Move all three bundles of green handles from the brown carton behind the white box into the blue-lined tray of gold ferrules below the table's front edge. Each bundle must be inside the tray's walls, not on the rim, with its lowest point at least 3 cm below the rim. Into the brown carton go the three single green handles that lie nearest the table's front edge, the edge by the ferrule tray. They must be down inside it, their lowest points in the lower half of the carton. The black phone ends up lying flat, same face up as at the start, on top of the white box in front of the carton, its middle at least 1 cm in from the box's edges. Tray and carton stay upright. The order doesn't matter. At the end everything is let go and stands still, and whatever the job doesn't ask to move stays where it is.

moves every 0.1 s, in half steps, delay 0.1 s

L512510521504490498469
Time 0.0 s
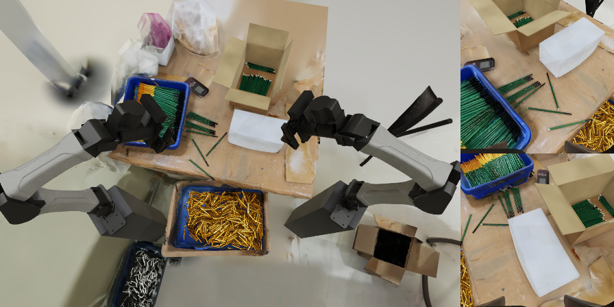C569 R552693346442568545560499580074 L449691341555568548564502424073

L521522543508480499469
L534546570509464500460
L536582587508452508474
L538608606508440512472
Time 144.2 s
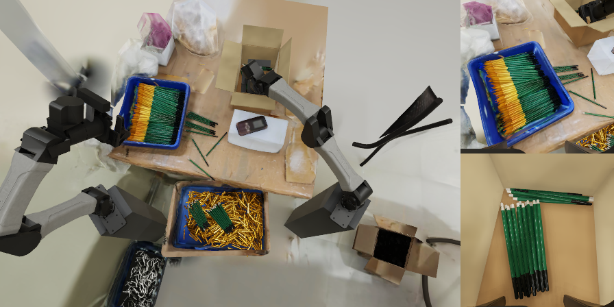C569 R529744420498578563600504498073 L412683342537567564587499450074

R500494504
R500494504
R500494504
R500492504
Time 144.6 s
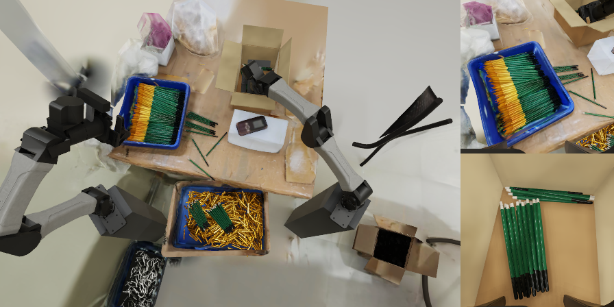C569 R529744420498578563600504498073 L412683342537567564587499450074

R499490503
R501490502
R501494502
R501494502
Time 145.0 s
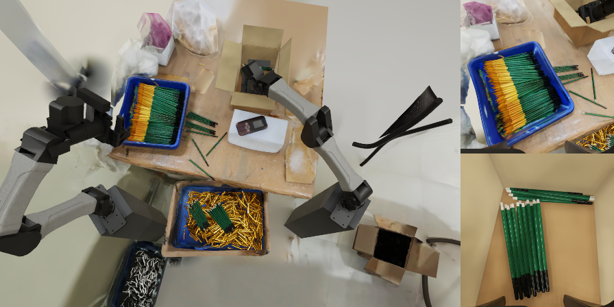C569 R529744420498578563600505498073 L412683342537567564587499450074

R499494507504498500500
R497492512504498500500
R496494519507494501500
R494494527509492500500
R495500528511488500500
R497504532512488497500
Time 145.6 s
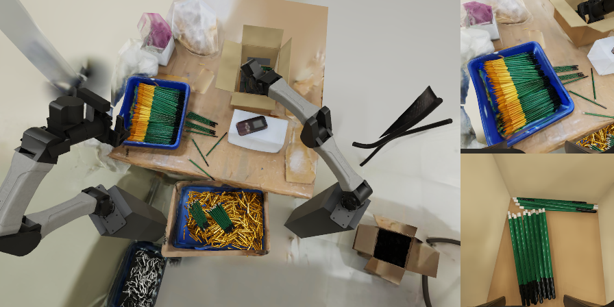C569 R526741424493573568600509500073 L412683342537567564587499450074

R504510533511488495500
R511514530508488492500
R511518530508488492500
R513522529507488490500
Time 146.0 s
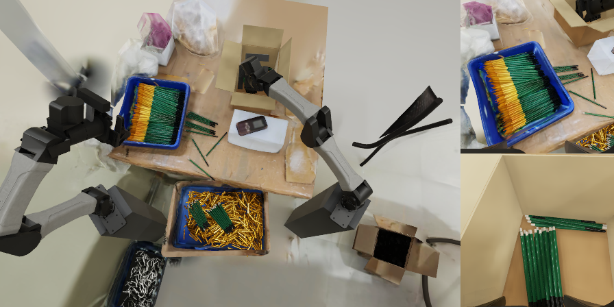C569 R524738429489567573599510506073 L412683342537567564587499450074

R510522526505488491500
R509522520505490491500
R508516518504490494500
R508510514504492494500
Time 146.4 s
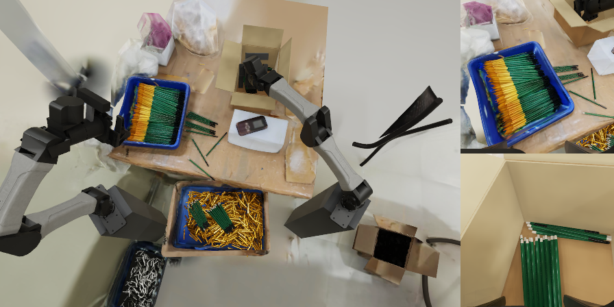C569 R524738433486564576599510510073 L412683342537567564587499450073

R511516506499494494500
R513518505499496494500
R513520501497498493500
R515520500497498493500
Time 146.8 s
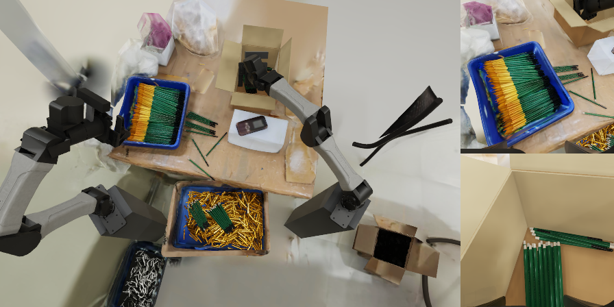C569 R524738434485563576599510512073 L412683342537567564587499450073

R513518499497498493500
R512516501498498495500
R511516500498498495500
R511516500
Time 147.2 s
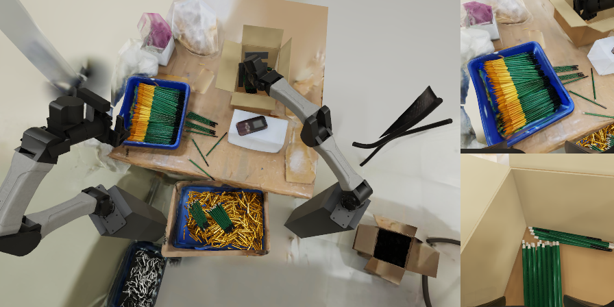C569 R525739434486564576599508512073 L412683342537567564587499450073

R506508499
R499494503
R496490502
R496490502
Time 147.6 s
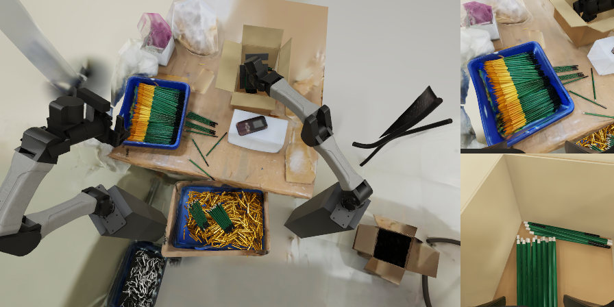C569 R526742433487565575599506513073 L412683342537567564587499450073

R496490502
R496490502
R496490502
R496492502
R496492502
R496492502
R500500500502498499500
R502508499500498496500
R506520493496496491500
R510528489493496490500
R506530493494496492500
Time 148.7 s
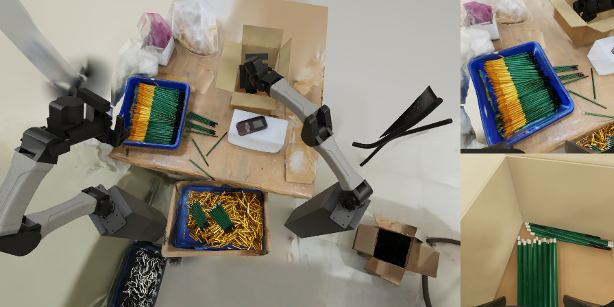C569 R526741434486565575599505514073 L412683342537567564587499450073

R506536493495498494500
R506538493495498494500
R506542493493500494500
R509546490492500492500
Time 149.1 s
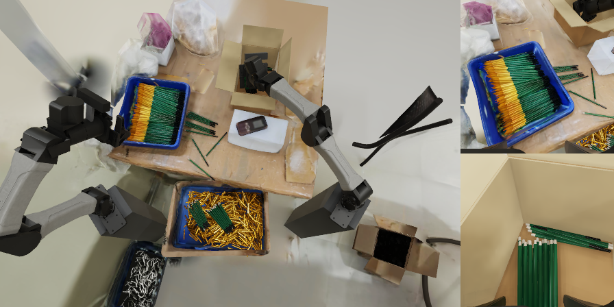C569 R526741434486564575599505515073 L412683342537567564587499450073

R507544490492500492500
R507540490492500492500
R507538490492500492500
R506534493495500494500
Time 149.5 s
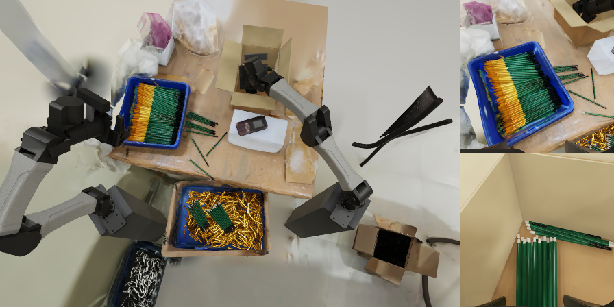C569 R526743434487566574599504515073 L412683342537567564587499450073

R504526494
R504522494
R504522494
R505522496
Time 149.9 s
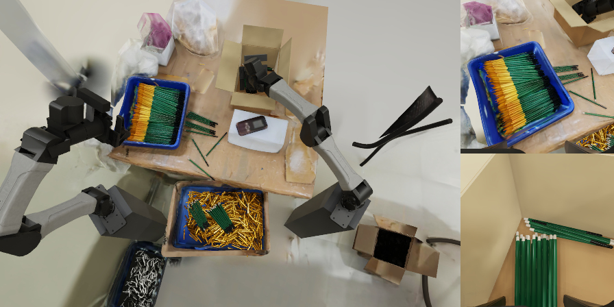C569 R526744433487566574599503515073 L412683342537567564587499450073

R505520496
R505516496
R504506498
R503508497
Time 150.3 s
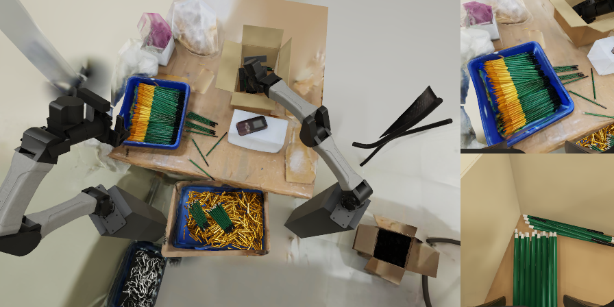C569 R527746433488566574599501515073 L412683342537567564587499450073

R501506497
R503506497
R501506497
R501506497
R501504497
R501504497
R501504497
R501504497
R501504497
R501504497
R501504497498500501460
R502504499498500501460
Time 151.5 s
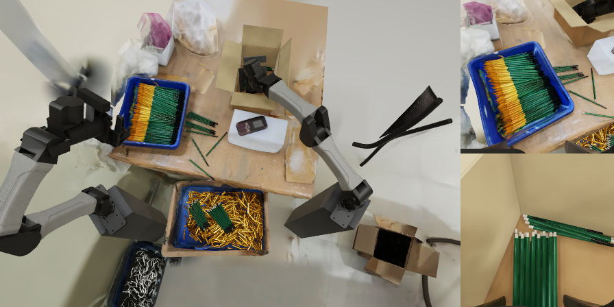C569 R528746433490566574599500514059 L412683342537567564587499450073

R494502496499498503460
R494504496499498503460
R494504496499498503460
R494504496498498501460
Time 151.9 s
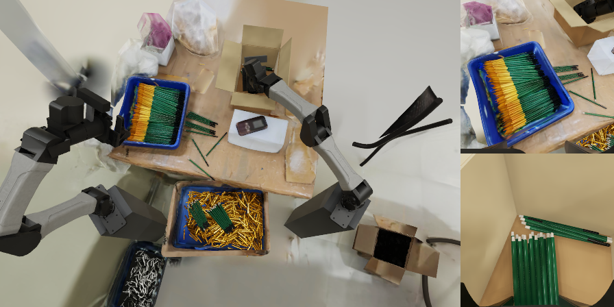C569 R528746433490566574599500513053 L412683342537567564587499450073

R493488494501498502490
R490472493504498505490
R491458491504500505490
R496442491506500504490
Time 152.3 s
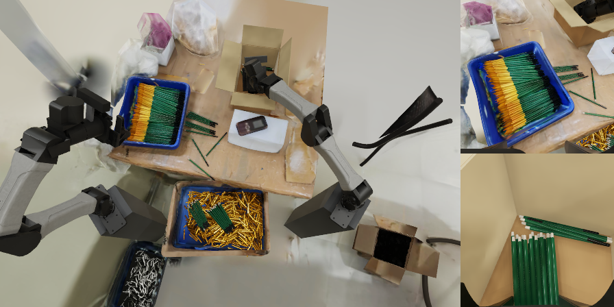C569 R528746433489566575599501514053 L412683342537567564587499450073

R498428490507502506490
R498414490510504507490
R495396494512508508490
R493380494517508508490
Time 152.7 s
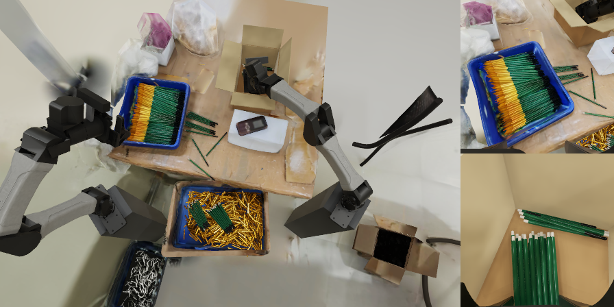C569 R529746430490568572599501514053 L412683342537567564587499450073

R493360494519512509490
R494340496524514509490
R497314497529516511490
R496294502532518514490
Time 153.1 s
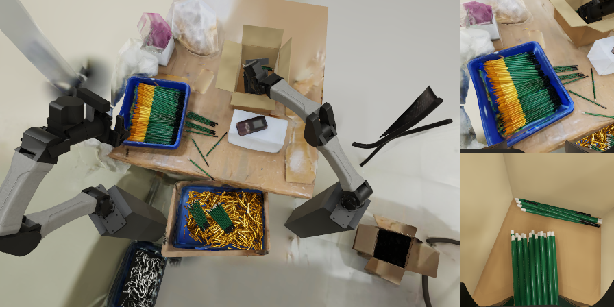C569 R530743425494572569599498511053 L412683342537567564587499450073

R501272493535520515490
R501262487538522516490
R495254469540522517490
R490250454540520517490
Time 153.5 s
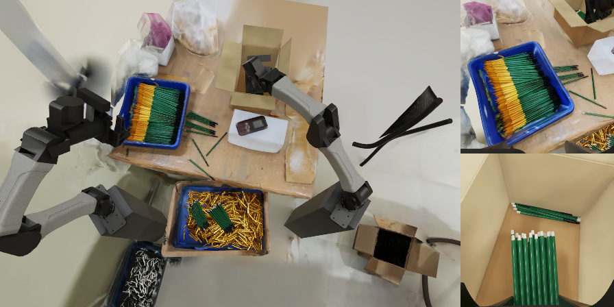C569 R532729418501572570600495504053 L412683342537567564587499450073

R486262430539514520490
R481274414540510522490
R487308396533506520490
R483338383528502518490
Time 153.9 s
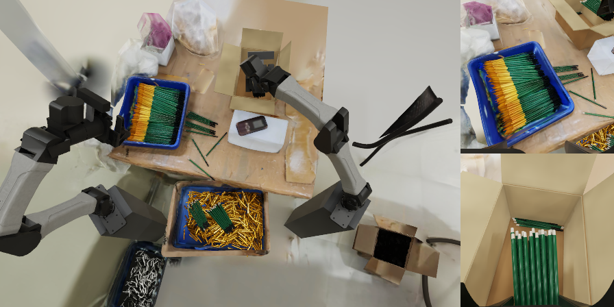C569 R530709404502566575600496501053 L412683342537567564587499450073

R482374370524500515490
R489400371522502514490
R493418367522502514490
R490424364522500519490
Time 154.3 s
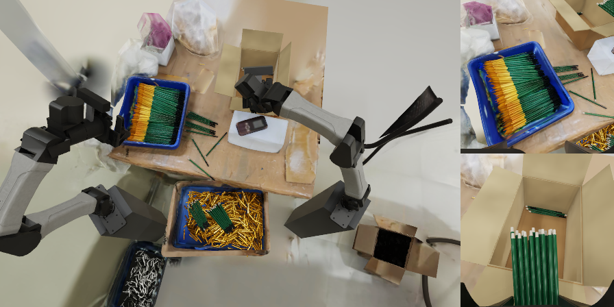C569 R526704379498566575600495508053 L412683342537567564587499450073

R488432361522498521490
R484438361521498523490
R482450366521500523490
R481462368520500524490
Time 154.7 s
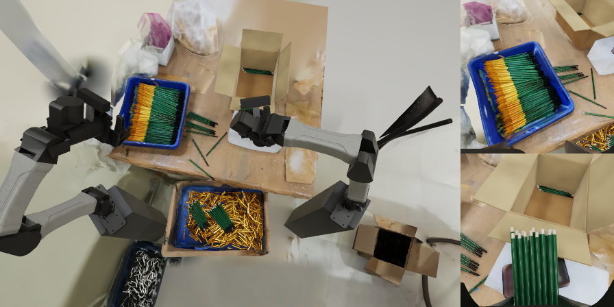C569 R523707351492565575598494516053 L412683342537567564587499450073

R480474371518500525490
R478480372514500527490
R475486375513498529490
R470496378511498530490
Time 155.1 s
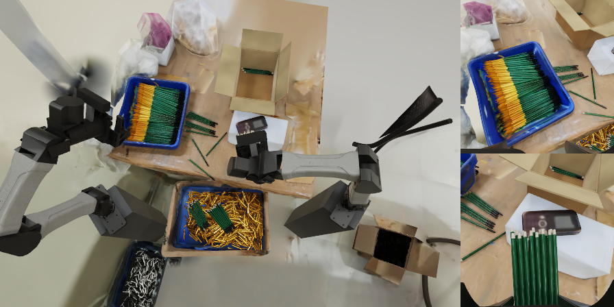C569 R522715329488565575597492522053 L412683342537567564587499450073

R467512381510498528490
R463528383507496525490
R462552385505496522490
R465564387504496518490
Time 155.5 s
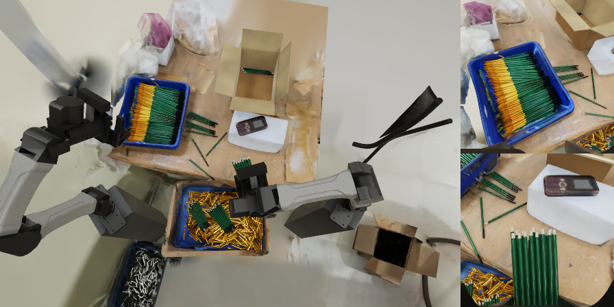C569 R519726303480564574595496530053 L412683342537567564587499450073

R462570394503496521490
R460572400501494522490
R460570415499494522490
R463570427498494521490
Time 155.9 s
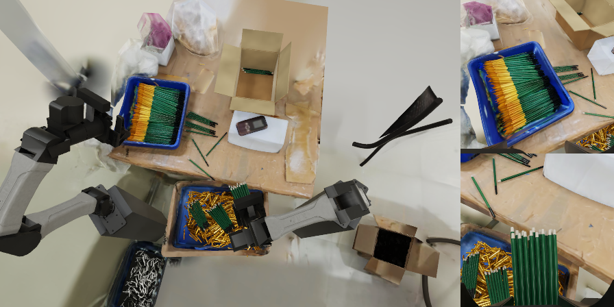C569 R518744285476565572594497535053 L412683342537567564587499450073

R464572439497496519490
R465576446497494517490
R468588453496494515490
R471598458497494512490
